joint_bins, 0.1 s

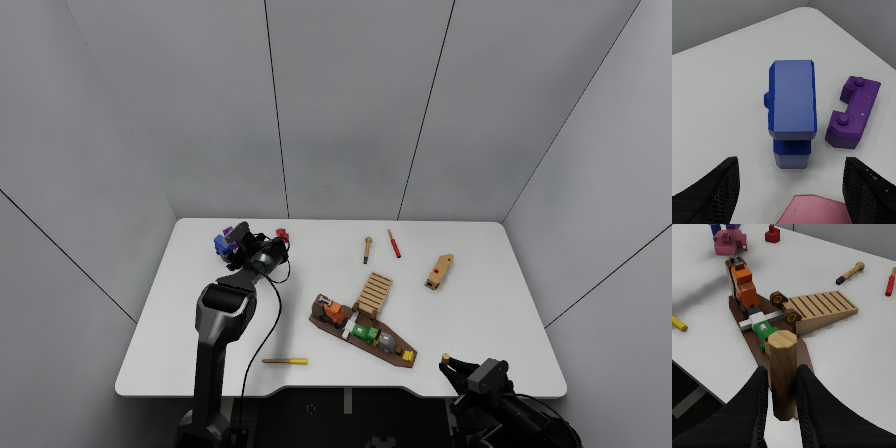R joints 31 13 -16 12 35 -14, 133 -198 217, 71 55 -44, 61 -79 -1, 13. L joints -13 128 -90 66 58 -111, 509 349 90, 41 68 -61, 85 -53 -1, 56. Camera -101 59 970, 63 -2 -77, 0 -100 2

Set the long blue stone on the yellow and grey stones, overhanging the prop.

128 128 128 128 128 128 0 130 131 126 129 126 128 138
